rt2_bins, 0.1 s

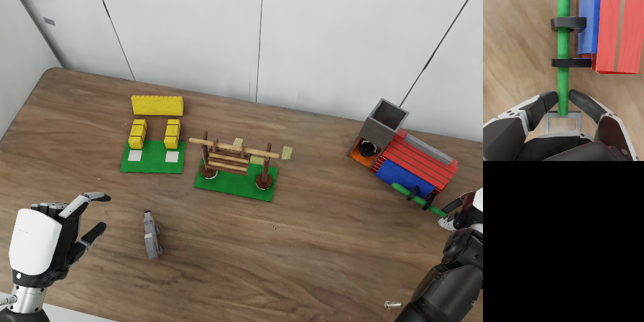R 515 -413 40, 8 14 -99, 91 -42 1, 10, tips -7 140 175, -4 171 170, -12 129 110, -34 125 105, -51 127 109. L 327 247 165, 64 -48 -60, 64 -11 76, 47, tips 55 122 171, 51 190 164, 41 132 105, 62 129 97, 78 128 96. Camera 169 -42 764, 46 10 -88, 22 -98 0

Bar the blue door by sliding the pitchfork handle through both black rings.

0 129 130 127 128 128 128 255 128 128 128 128 128 128 128 128 128 128 128 128 128 128 128 128 128 128 128 128 128 131 128 128 128 128 128 128 128 128 128 128 128 128 128 128 128
